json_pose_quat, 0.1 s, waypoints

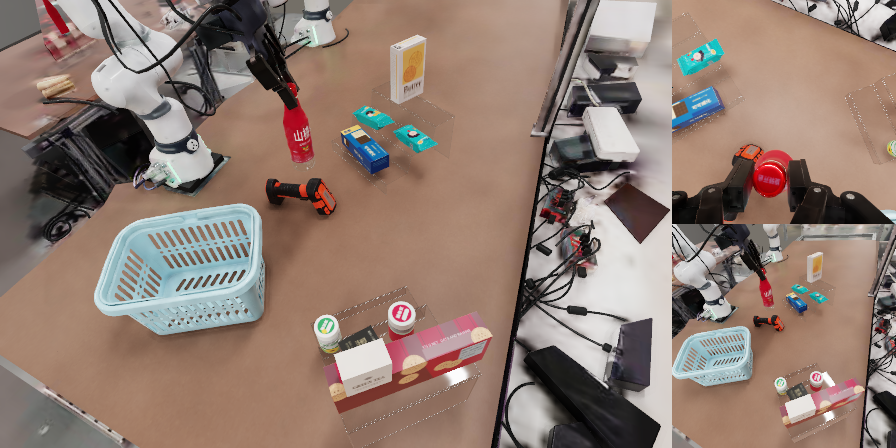R 514 -91 402, 30 14 -94, 43 -90 0, 28. Camera 887 -608 738, -36 56 -75, 90 41 -12
{"arm": {"position": [0.514, -0.091, 0.402], "rotation": [0.036, -0.961, -0.217, -0.165], "gripper": 0.028}}

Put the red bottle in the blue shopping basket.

{"arm": {"position": [0.491, -0.121, 0.399], "rotation": [0.029, -0.968, -0.178, -0.172], "gripper": 0.000}}
